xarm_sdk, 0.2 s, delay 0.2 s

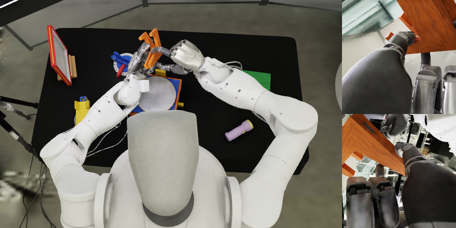R 500 57 295, 23 87 -42, -51 -26 -82, 38, tips -45 -72 200, -42 -120 200, -22 -79 98, -2 -81 91, 17 -86 81. L 567 85 279, 35 -53 77, 79 -27 -55, 25, tips -42 80 194, -42 114 195, -24 80 97, -4 80 92, 15 86 82. Camera -12 -11 1218, 31 1 -95, 3 -100 0
right.set_servo_cartesian([500.0, 57.1, 295.4, -117.4, 22.6, -26.3])
right.set_gripper_position(343)
right.move_thumb(-45.1, -72.3, 199.9)
right.move_index(-42.3, -119.7, 200.2)
right.move_middle(-22.3, -79.4, 97.5)
right.move_ring(-2.2, -80.7, 90.7)
right.move_little(16.8, -86.4, 81.5)
left.set_servo_cartesian([566.9, 85.2, 279.4, -35.4, 19.0, -121.8])
left.set_gripper_position(219)
left.move_thumb(-42.2, 80.2, 194.2)
left.move_index(-42.1, 113.8, 194.7)
left.move_middle(-24.2, 79.8, 97.3)
left.move_ring(-4.3, 80.1, 92.3)
left.move_little(14.9, 86.0, 82.0)

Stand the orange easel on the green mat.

right.set_servo_cartesian([495.5, 28.8, 306.4, -117.7, 23.1, -26.4])
right.set_gripper_position(407)
right.move_thumb(-46.0, -70.6, 200.3)
right.move_index(-43.0, -122.0, 200.6)
left.set_servo_cartesian([564.4, 78.2, 279.9, -35.6, 22.9, -123.5])
left.set_gripper_position(0)
left.move_thumb(-42.3, 80.1, 194.2)
left.move_index(-42.1, 113.9, 194.8)
